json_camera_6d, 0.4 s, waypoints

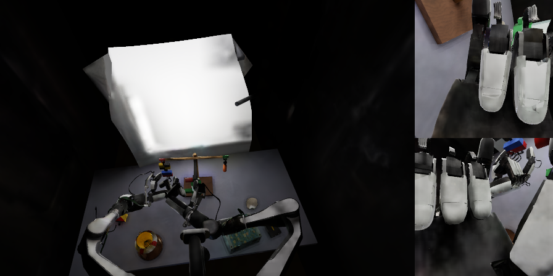R -95 192 963, 15 -34 93, 99 10 -12, 66, tips 41 112 69, 43 21 77, 27 72 3, 40 72 -13, 54 69 -27. L -216 211 1181, 18 -53 83, 98 15 -12, 63, tips 28 -108 70, 25 -19 73, 28 -67 7, 43 -64 -4, 59 -60 -15. Camera 1175, -3 -65 -76
{"right": {"position": [-0.095, 0.192, 0.963], "rotation": [0.056, -0.935, -0.351, 0.987, 0.104, -0.119], "gripper": 0.066, "thumb": [0.041, 0.112, 0.069], "index": [0.043, 0.021, 0.077], "middle": [0.027, 0.072, 0.003], "ring": [0.040, 0.072, -0.013], "little": [0.054, 0.069, -0.027]}, "left": {"position": [-0.216, 0.211, 1.181], "rotation": [0.068, -0.835, -0.545, 0.981, 0.155, -0.115], "gripper": 0.063, "thumb": [0.028, -0.108, 0.070], "index": [0.025, -0.019, 0.073], "middle": [0.028, -0.067, 0.007], "ring": [0.043, -0.064, -0.004], "little": [0.059, -0.060, -0.015]}}

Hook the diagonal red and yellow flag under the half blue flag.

{"right": {"position": [-0.095, 0.192, 0.963], "rotation": [0.056, -0.935, -0.350, 0.988, 0.103, -0.119], "gripper": 0.071, "thumb": [0.041, 0.112, 0.069], "index": [0.044, 0.021, 0.077], "middle": [0.027, 0.072, 0.003], "ring": [0.040, 0.072, -0.013], "little": [0.054, 0.069, -0.027]}, "left": {"position": [-0.217, 0.207, 1.175], "rotation": [0.054, -0.829, -0.556, 0.982, 0.145, -0.121], "gripper": 0.070, "thumb": [0.028, -0.108, 0.070], "index": [0.025, -0.019, 0.073], "middle": [0.028, -0.067, 0.007], "ring": [0.043, -0.064, -0.004], "little": [0.059, -0.060, -0.015]}}
